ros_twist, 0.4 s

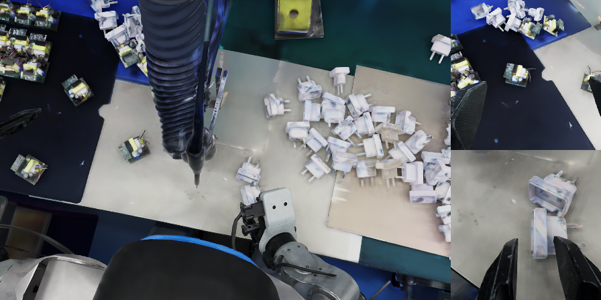R 152 -43 29, 55 49 -68, 44 -86 -27, 27. L 228 355 164, 69 -39 -61, -46 -89 5, 82. Camera 100 -6 718, 20 4 -98, 21 -98 0

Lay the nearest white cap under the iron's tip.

right_twist: {linear: {x: 0.001, y: -0.001, z: 0.002}, angular: {x: 0.01, y: 0.00, z: 0.00}}
right_gripper: {position: 0.002}
left_twist: {linear: {x: 0.000, y: 0.000, z: 0.000}, angular: {x: 0.00, y: 0.00, z: 0.00}}
left_gripper: {position: 0.082}
